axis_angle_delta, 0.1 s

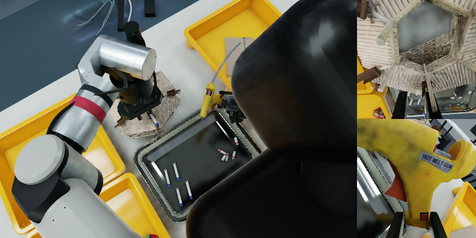R 303 -155 86, 74 40 -54, 66 -60 46, 29. L 379 75 146, -14 1 -99, -5 -100 0, 20. Camera 89 156 891, 28 -19 -94, -57 -82 0

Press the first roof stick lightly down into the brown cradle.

right position: 0.0 0.0 0.0; rotation: 0.07 0.83 0.56 0.2; gripper: 0.0
left position: -0.1 0.1 -0.3; rotation: 0.64 -0.52 -0.56 0.1; gripper: 2.0
